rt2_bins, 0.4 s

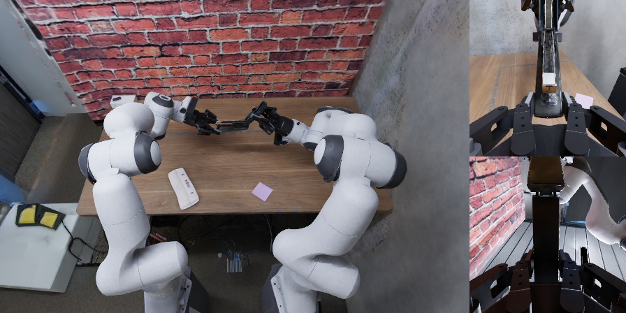R 571 -119 370, 21 89 40, -97 23 0, 31. L 607 40 240, -22 -91 -36, -97 23 2, 36. Camera -170 -22 1188, 55 0 -84, -3 -100 -1

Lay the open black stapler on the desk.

0 126 128 135 157 117 123 255 130 125 128 98 130 123 255
